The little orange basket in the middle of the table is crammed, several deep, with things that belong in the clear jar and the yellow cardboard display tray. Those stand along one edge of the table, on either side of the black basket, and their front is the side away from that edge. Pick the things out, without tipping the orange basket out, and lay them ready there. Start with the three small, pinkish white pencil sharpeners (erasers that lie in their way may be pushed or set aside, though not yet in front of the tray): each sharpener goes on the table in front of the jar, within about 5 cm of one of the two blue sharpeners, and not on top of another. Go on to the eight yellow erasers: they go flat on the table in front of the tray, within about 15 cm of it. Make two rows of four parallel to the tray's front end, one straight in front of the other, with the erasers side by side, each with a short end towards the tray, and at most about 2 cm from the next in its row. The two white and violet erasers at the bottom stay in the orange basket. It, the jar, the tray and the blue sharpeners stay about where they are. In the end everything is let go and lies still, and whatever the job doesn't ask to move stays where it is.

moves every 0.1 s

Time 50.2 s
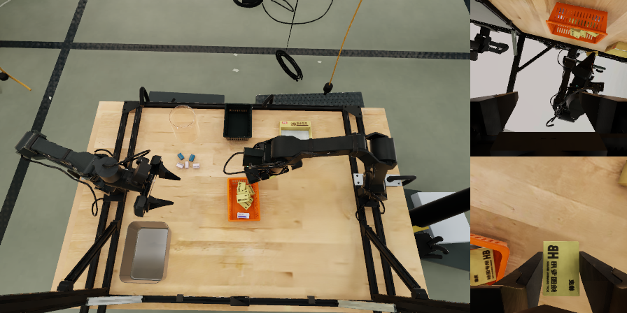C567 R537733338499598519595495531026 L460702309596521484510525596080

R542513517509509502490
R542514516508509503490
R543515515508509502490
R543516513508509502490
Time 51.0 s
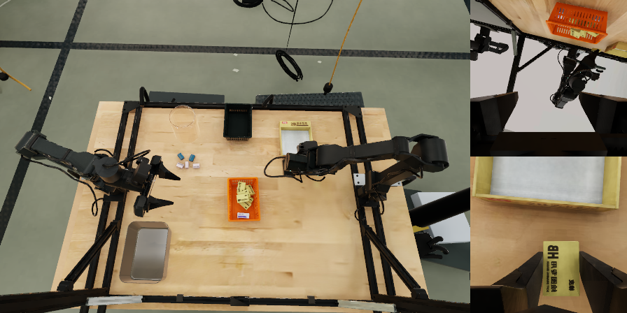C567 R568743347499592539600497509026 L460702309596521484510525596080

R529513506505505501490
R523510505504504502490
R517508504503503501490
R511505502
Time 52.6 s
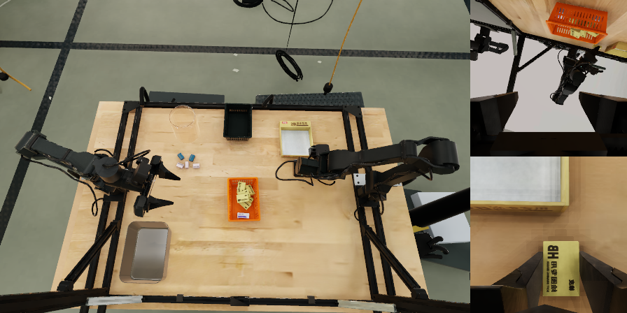C567 R579749349500589545600499503026 L460702309596521484510525596080

R499505500
R500503499500500500506
R500502499
R500501500500500500514
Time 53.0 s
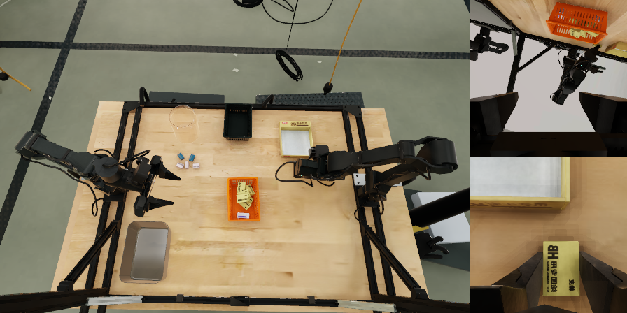C567 R579751349500589545600499503028 L460702309596521484510525596080

R500500500500500500506
R500495498
R500489494
R499487496
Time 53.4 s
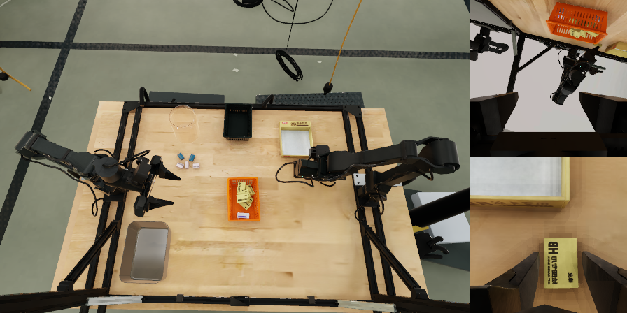C567 R579748348500589545600499502033 L460702309596521484510525596080

R500489499
R499493500
R499497500
hold
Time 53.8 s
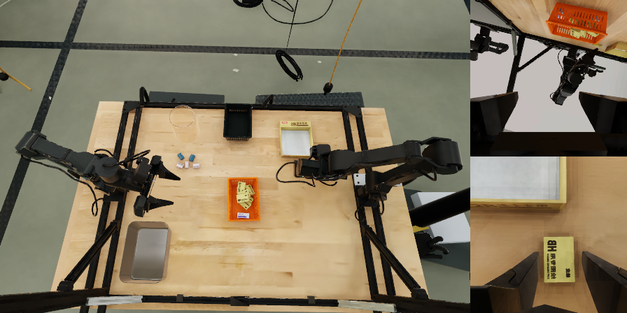C567 R579746348500589545600499502033 L460702309596521484510525596080

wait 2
R499499499
R494497499500497499500
R487493498499493498500
R480490496499489496500
R474487494499486494500
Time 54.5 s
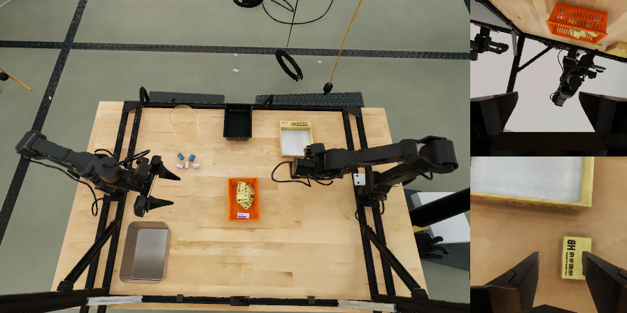C567 R574744347499590544599496510033 L460702309596521484510525596080

R469486492498484493500
R464484490497481493500
R461484489498479492500
R458483486498477491500
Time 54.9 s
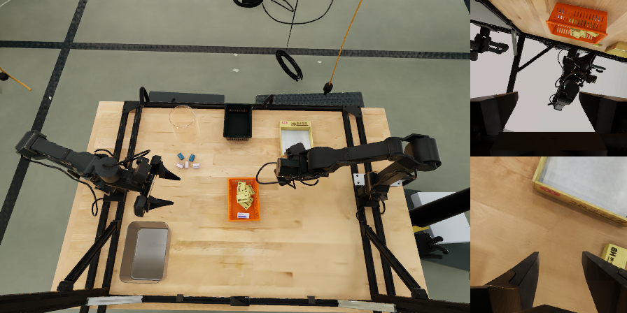C567 R560738344498591540593487535033 L460702309596521484510525596080

R457484484498476491500
R456485482497474491500
R457487480497473491500
R457488478497473491500
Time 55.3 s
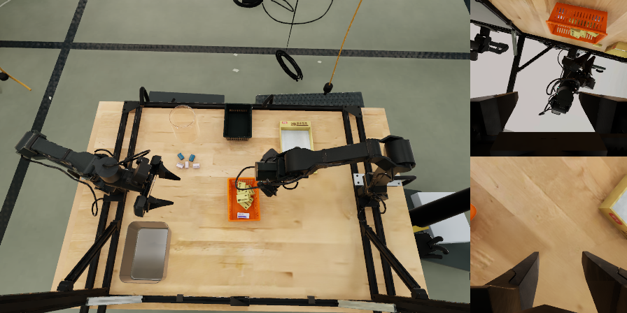C567 R540732336496594534569478569033 L460702309596521484510525596080

R459490477498473491500
R461491476498472491500
R465493475498473492500
R468496475498474492500
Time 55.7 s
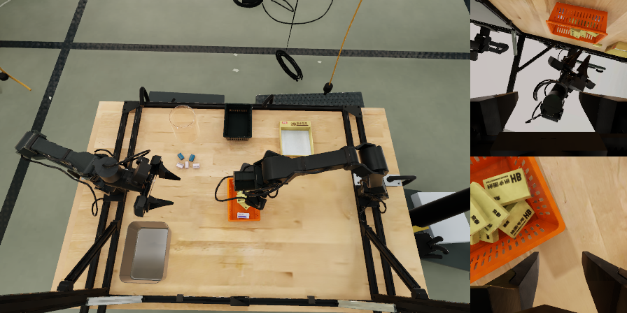C567 R525730327496596529535474590033 L460702309596521484510525596080

R471498476498475493500
R475499477498477493500
R479500479499479494500
R483501481499481495500
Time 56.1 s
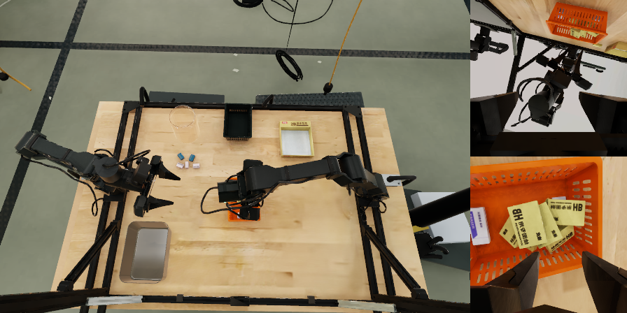C567 R516730319496597525507475597033 L460702309596521484510525596080

R487501484499484496500
R490502486499487497500
R493502491499491498500
R496501494499495499500
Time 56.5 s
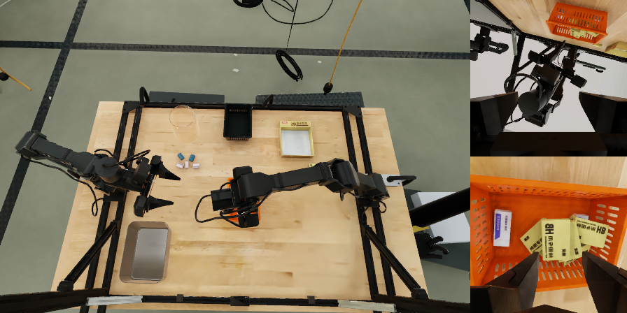C567 R511731313496597523488477597033 L460702309596521484510525596080

R498500498
hold
hold
hold
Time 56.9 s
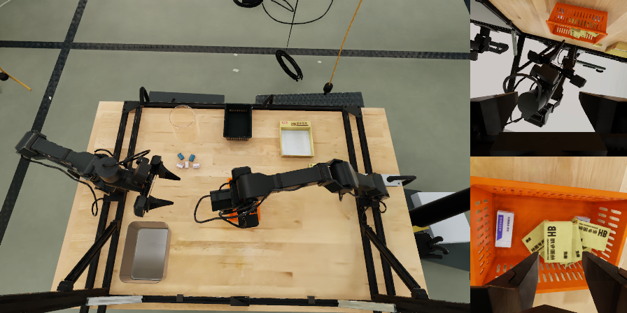C567 R511731313496597522486477596033 L460702309596521484510525596080

hold
R500504501
R499509502499501499500
R499513502
R499512502
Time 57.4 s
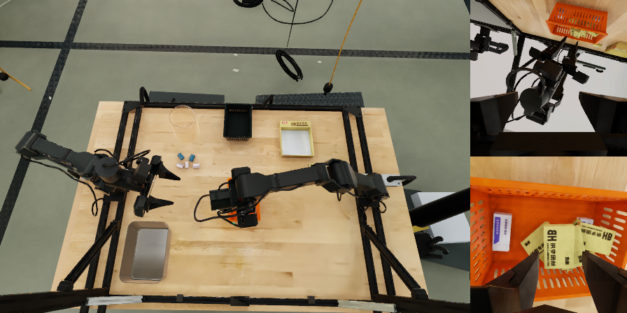C567 R511734313497598521486478597033 L460702309596521484510525596080

R499512502
R499512502
R500507502
R500506502
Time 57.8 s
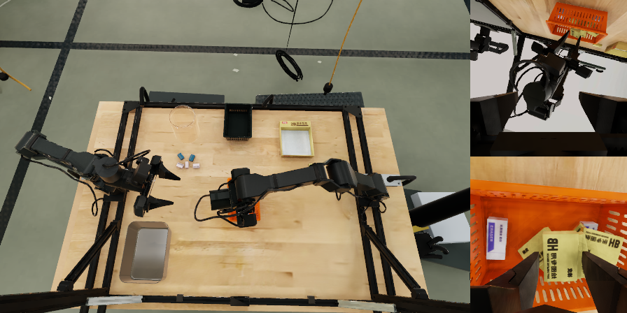C567 R510738314497598521487478597033 L460702309596521484510525596080

R500508502
R500506501
R500503500
R500501500499500500467
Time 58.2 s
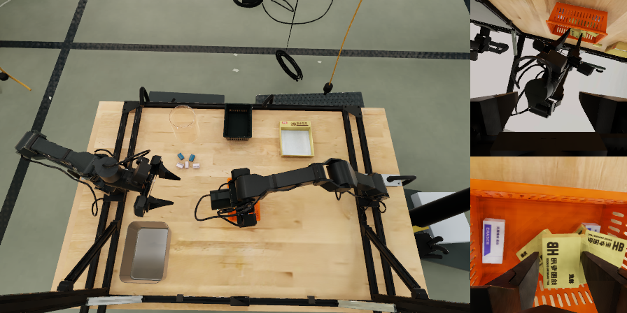C567 R510740315497598521487478597033 L460702309596521484510525596080

R500500499499500500467
R500500500500500500474
R500500500500499500474
R500500500500499500474
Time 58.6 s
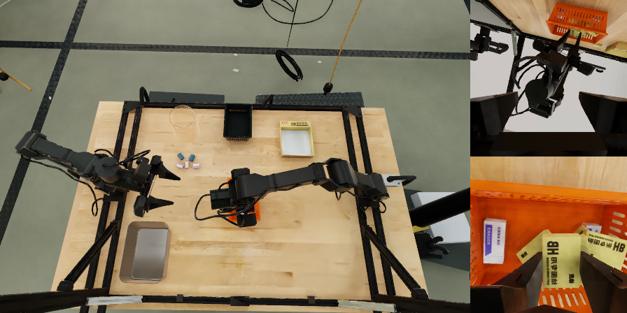C567 R510740314497598521487479597026 L460702309596521484510525596080

R501495500
R501488500
R500491499
R500490500
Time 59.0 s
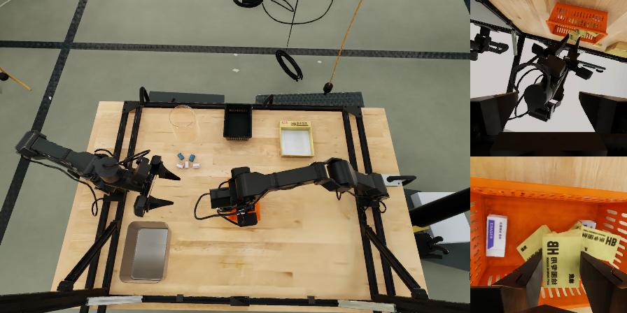C567 R510737314497598520486479597026 L460702309596521484510525596080

R501488500
R501484501
R501487501
R500493500
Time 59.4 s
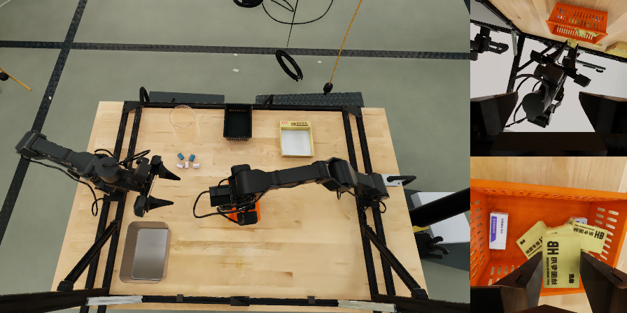C567 R510732315497598520487479597026 L460702309596521484510525596080

hold
hold
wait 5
R500500502500502500490
R502500505500505501490
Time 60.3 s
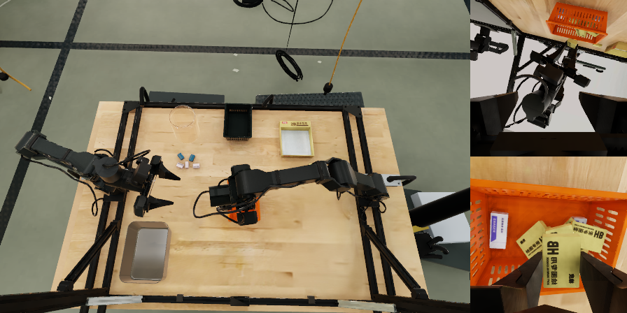C567 R510732314497598521486479597026 L460702309596521484510525596080

R506500511499509502490
R510501517498514502490
R513501521498518503490
R517502524498522503490
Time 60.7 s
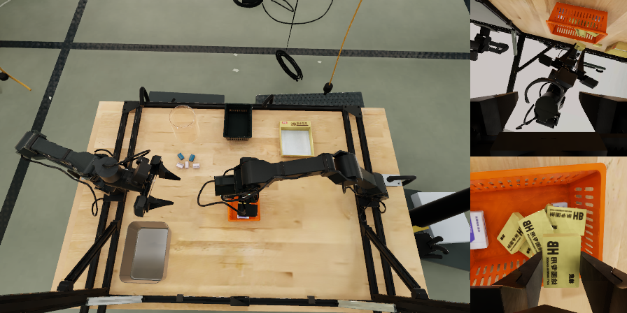C567 R515732322498598520508480598026 L460702309596521484510525596080

R521504527497525504490
R526505529497528505490
R530506529497530505490
R534508528497532505490
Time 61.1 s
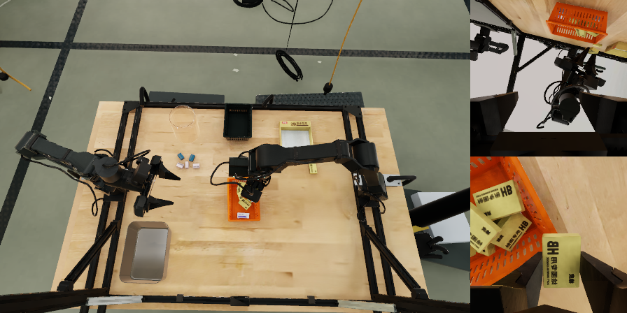C567 R526733333499598518547485587027 L460702309596521484510525596080

R538510527497533505490
R541512525497532505490
R543514522497532505490
R544516519497532505490
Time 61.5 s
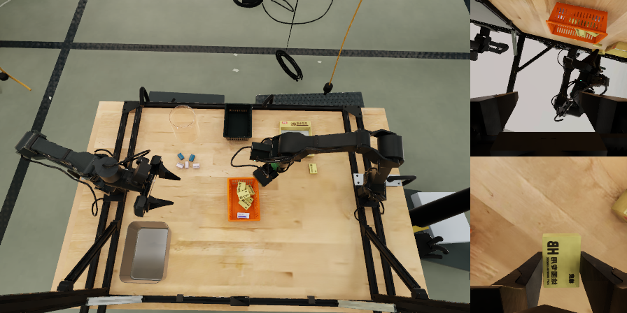C567 R543738342499599515581492558027 L460702309596521484510525596080

R543516515498531505490
R542517512498530505490
R540516509498527504490
R537516507498524504490
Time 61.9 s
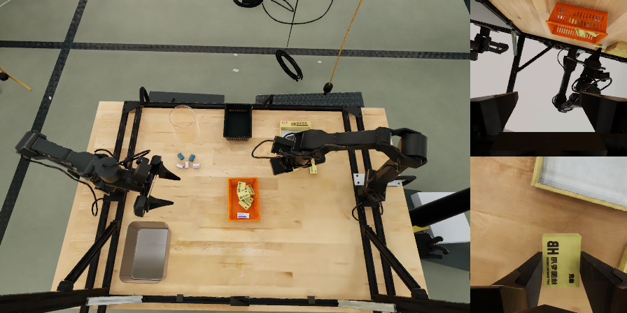C567 R560743347499599514598498522027 L460702309596521484510525596080

R531514504498520503490
R525512502498517503490
R519509501499512502490
R511506501500507501490
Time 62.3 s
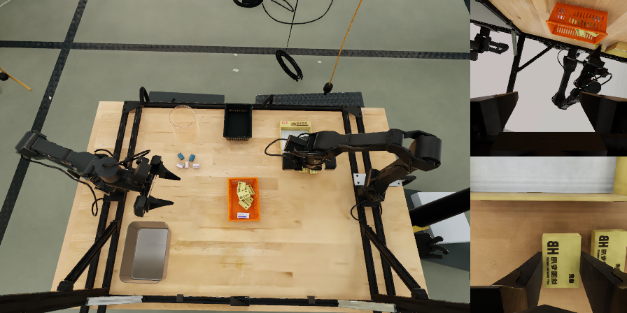C567 R569748347499599513600501501027 L460702309596521484510525596080

R505502500
hold
hold
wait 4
R500504500
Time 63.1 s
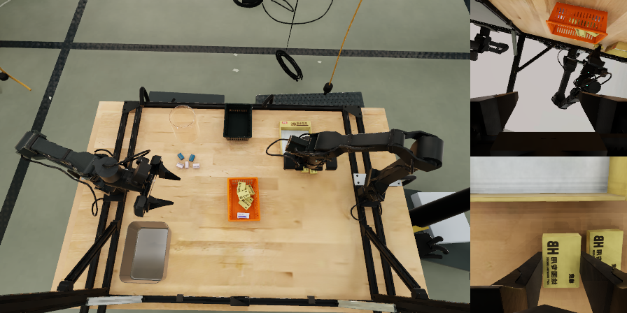C567 R570748347498599513600502500027 L460702309596521484510525596080

R500507500
R500508500
R499507500
R499505500
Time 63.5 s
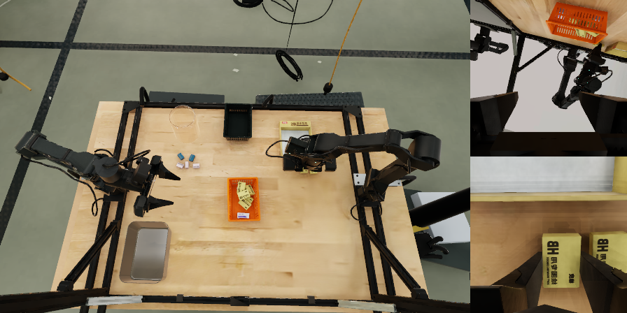C567 R570750347498599513600502500027 L460702309596521484510525596080

R500503500500500500505
R500502500
R500501500500500500514
R500501500500500500506
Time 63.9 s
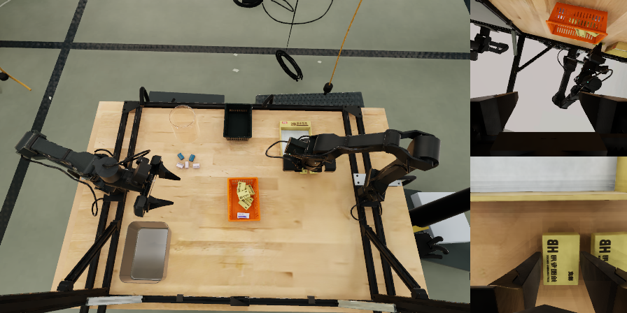C567 R570751347498599513600502499029 L460702309596521484510525596080

R500494499
R500488498
R499487499500500500504
R500489500500500500505
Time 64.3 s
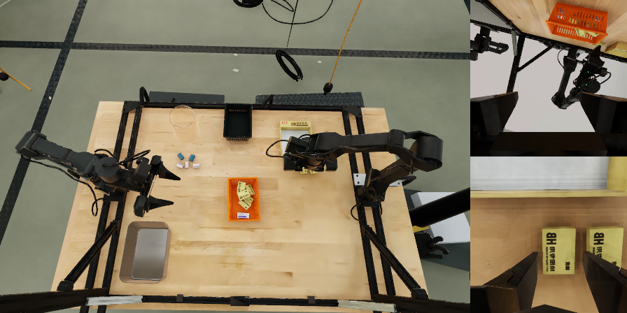C567 R570747347499599513600501500035 L460702309596521484510525596080

R499493501
R499497500
hold
hold
R497499500
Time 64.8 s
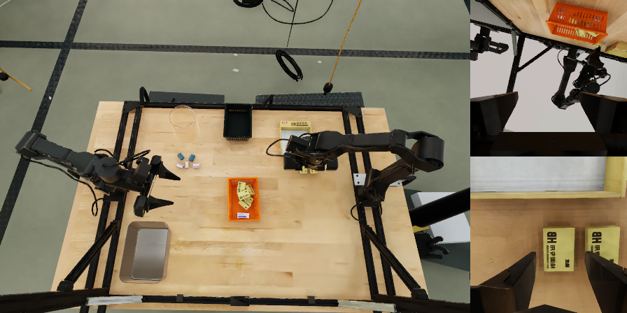C567 R569746347499599513600502500037 L460702309596521484510525596080

R492496500499500501500
R485493500
R478490499498502500500
R471488498498502500500
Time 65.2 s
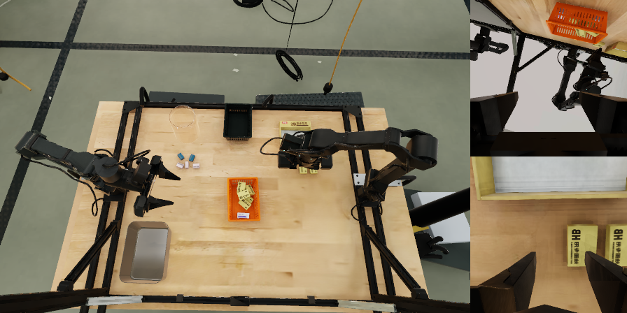C567 R563743347498599512600502498037 L460702309596521484510525596080

R466486497497502501500
R462485495496502501500
R458484493496503501500
R456485491496503500500
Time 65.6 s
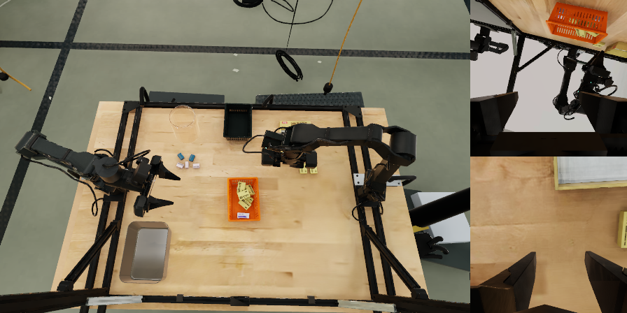C567 R547738345498600507600503495037 L460702309596521484510525596080

R456487488496503500500
R457488486496503500500
R458490484496503500500
R460492483496502499500
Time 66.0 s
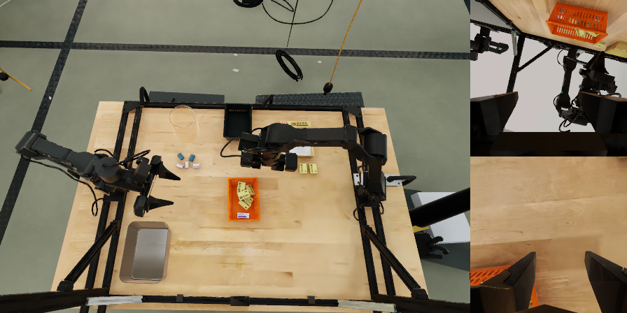C567 R529734340498600502600502490037 L460702309596521484510525596080

R463495482495503499500
R467496481496503499500
R471498480496503499500
R475499481496503499500
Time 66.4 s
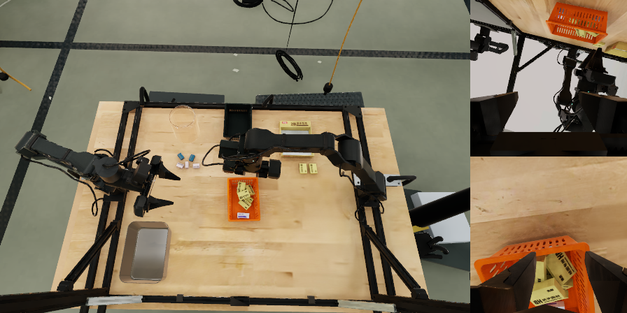C567 R518733334500600498599500487037 L460702309596521484510525596080

R479501483497502499500
R483502485498502499500
R487502487498501500500
R491502490498501500500
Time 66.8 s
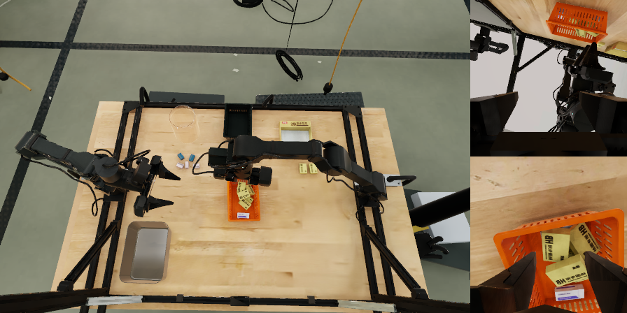C567 R510734327500600494599499484037 L460702309596521484510525596080

R495501494
R498500499
hold
hold
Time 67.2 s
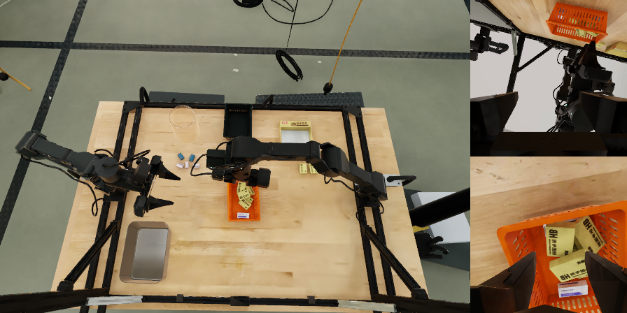C567 R509734326501600493599498484037 L460702309596521484510525596080

hold
hold
R501502496503494498512
R503504492507487497512
R503505490509483498507
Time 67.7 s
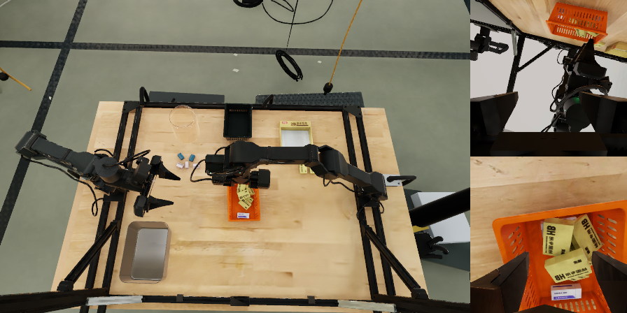C567 R510735324504600499600496494048 L460702309596521484510525596080

R504505491509483499500
R502505492508484499500
R502505491508484498500
R502504491509483497500
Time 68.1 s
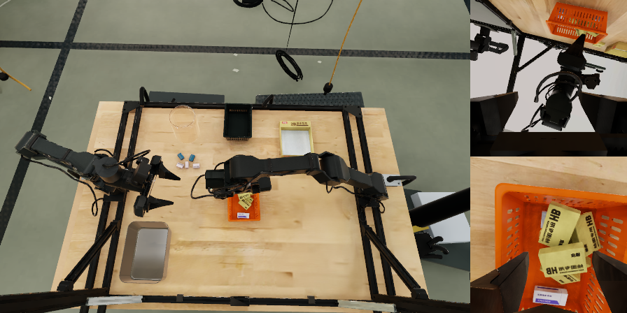C567 R510737320504599511598494517049 L460702309596521484510525596080

R503505492509483496500
R503508494507487495500
R503511496505491495500
R502510501503496497500
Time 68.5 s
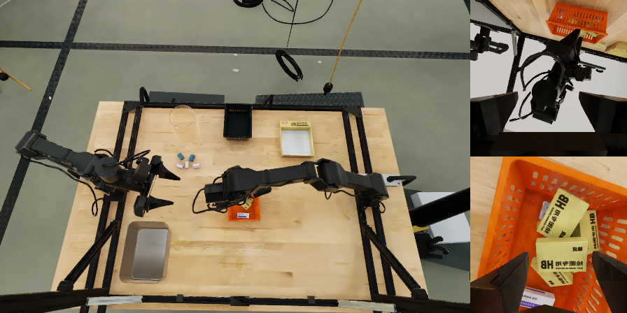C567 R512740318508598520593486533049 L460702309596521484510525596080

R501509501
R500506501
R500503501
R500500501500500500460
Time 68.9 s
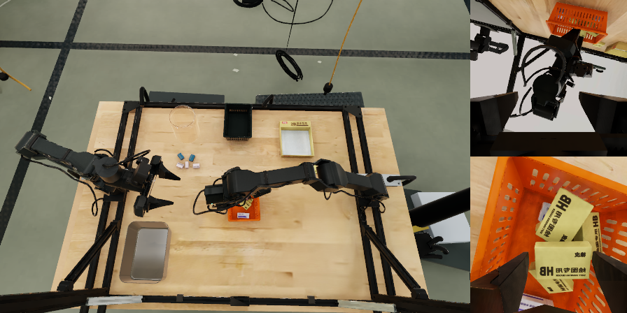C567 R512742318508598521593485533044 L460702309596521484510525596080

R500501501500500500460
R500500500500500500461
R500500500500500500461
R500500500500500500462
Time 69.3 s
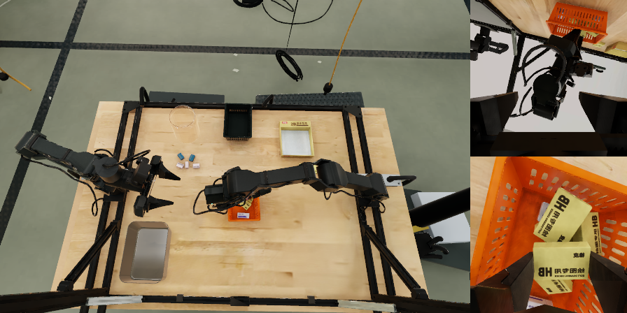C567 R512742318508597521593485533039 L460702309596521484510525596080

R500494500
R501488500
R500491500
R500491500500500501490
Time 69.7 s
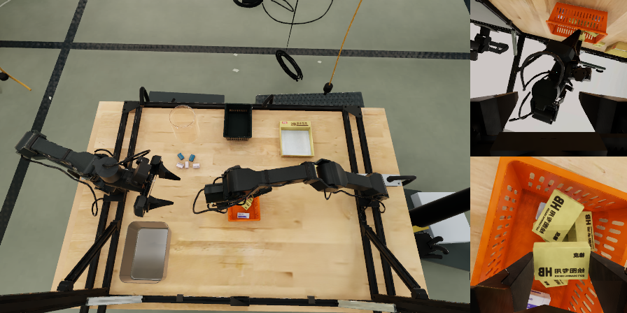C567 R512739318508597521593485533039 L460702309596521484510525596080

R500488500500500503490
R501485501500500504490
R501485501500500504490
R500487500
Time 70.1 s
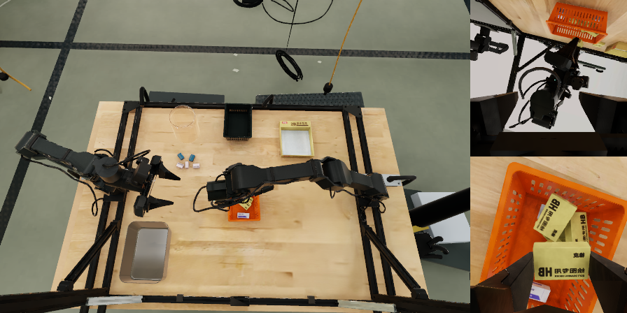C567 R512733318503598521594490533039 L460702309596521484510525596080

R500487500500500503490
R500485501500500505490
R501485501499500505490
R500488500499500504490
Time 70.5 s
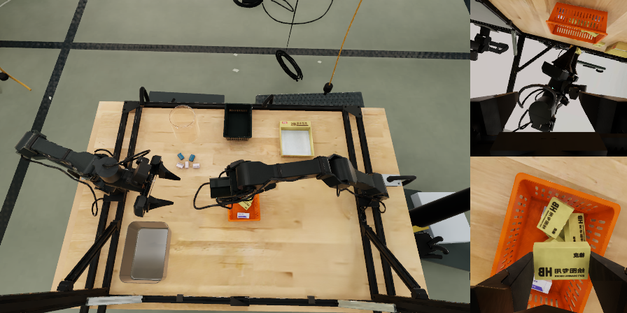C567 R512728318498598520594494534039 L460702309596521484510525596080

R500493500
hold
hold
hold
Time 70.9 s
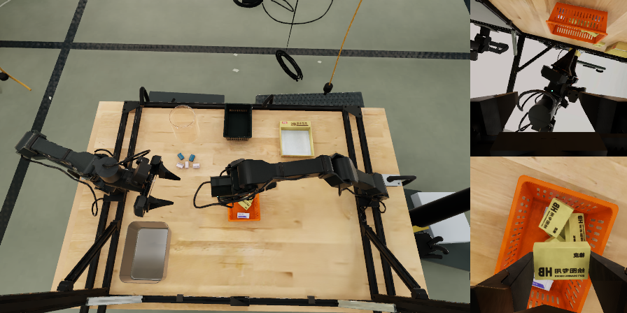C567 R512726318497598520594496533039 L460702309596521484510525596080

hold
R501501501
R502501504500498499490
R503502507500495499490
R504502509499493499490
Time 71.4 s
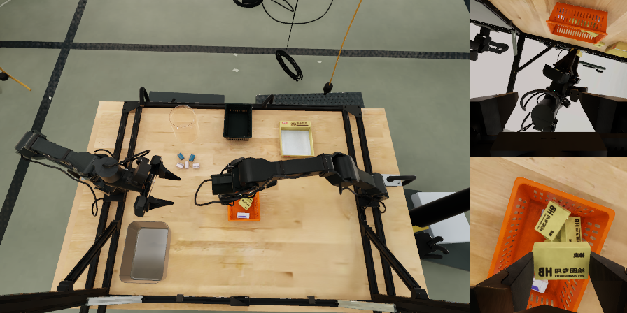C567 R512727320497598519593495537039 L460702309596521484510525596080

R506503512499491498490
R509504515499489497490
R511505517499487497490
R513507519498486497490
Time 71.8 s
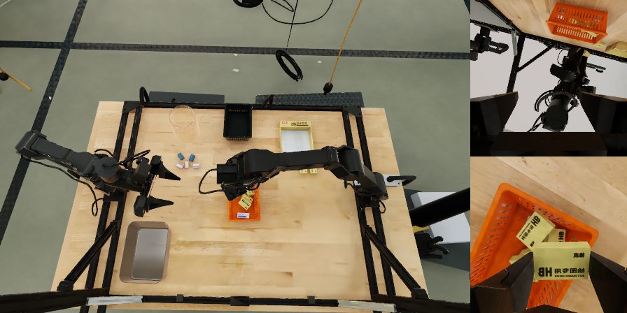C567 R516728325498599517587493549039 L460702309596521484510525596080

R515507520498485497490
R518508521498483497490
R520509521498482498490
R522511521498482498490
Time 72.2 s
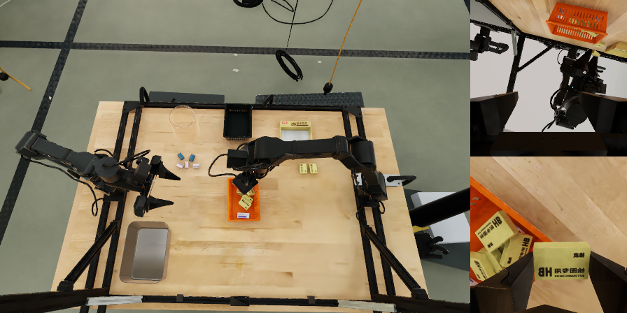C567 R524732334498599512571493570039 L460702309596521484510525596080

R524512519498481498490
R527513518498481498490
R528513517498481499490
R529514516499481499490
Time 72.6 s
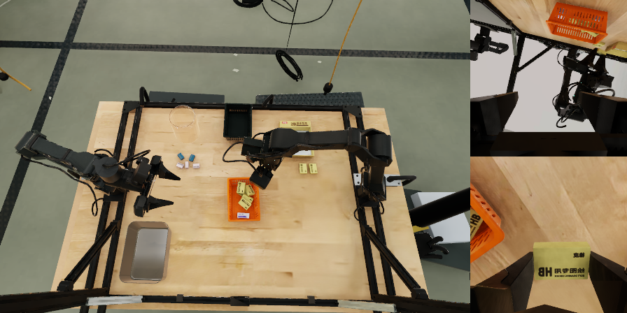C567 R533736341497600508553495585039 L460702309596521484510525596080

R529514514499481500490
R530514512499481500490
R529514510499482500490
R528514507499483500490
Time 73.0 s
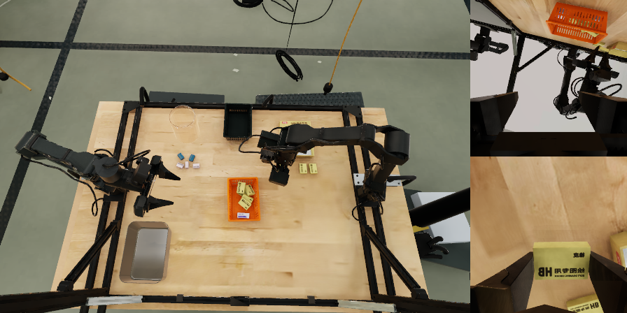C567 R547742346495600504527498596039 L460702309596521484510525596080

R527513506499485501490
R524512504499486501490
R522511503499488501490
R519510502500489501490
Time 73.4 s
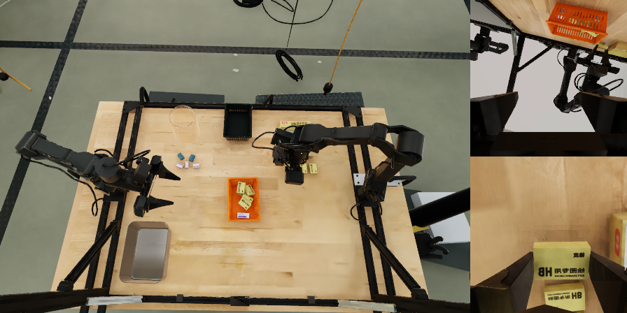C567 R556746347493600501509500600039 L460702309596521484510525596080

R515508501500492501490
R511506501500494501490
R506503501500496500490
R503501500
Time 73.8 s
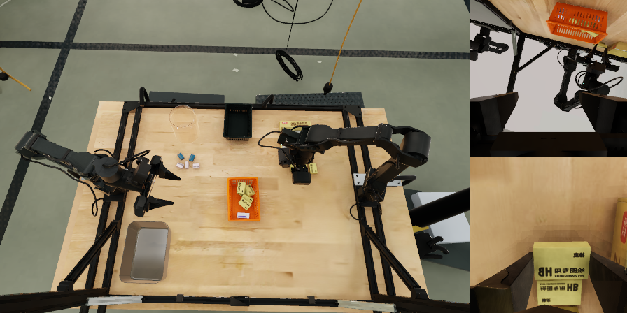C567 R560748347492600500501500600039 L460702309596521484510525596080

hold
hold
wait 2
R499504500
R499507500
